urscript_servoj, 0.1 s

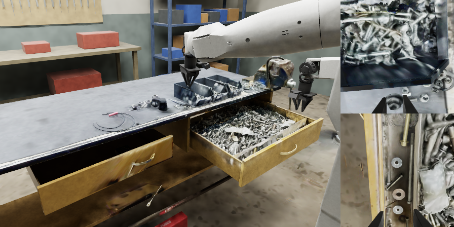R joints -6 -60 28 110 32 -31 82, 428 -341 -14, 0 0 -100, 100 1 0, 27. L joints 74 22 -81 -54 -10 21 76, 783 106 108, 10 -4 -99, -98 18 -11, 15. Camera -175 888 479, 75 -52 -40, -57 -82 0
servoj([-0.0964, -1.0401, 0.4833, 1.9268, 0.5584, -0.5481, 1.4304]) # right
rq_move(179) # right
servoj([1.2889, 0.3848, -1.4145, -0.9386, -0.1796, 0.3585, 1.3287]) # left
rq_move(212) # left

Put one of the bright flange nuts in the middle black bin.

servoj([-0.1042, -1.0515, 0.4923, 1.9284, 0.5418, -0.5608, 1.4177]) # right
rq_move(180) # right
servoj([1.2820, 0.3394, -1.3932, -0.9399, -0.1679, 0.4407, 1.2981]) # left
rq_move(230) # left
